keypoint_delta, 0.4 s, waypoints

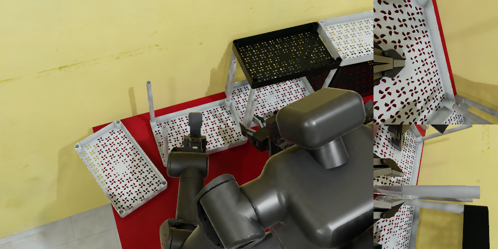R 217 1240 752, -50 31 81, 85 0 53, 46. L 31 1352 756, 0 71 70, 100 0 -1, 0. Camera 1375, 0 86 51, 100 0 0

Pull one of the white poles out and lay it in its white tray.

R500501500497500497504500502 L501511492500504495500504495
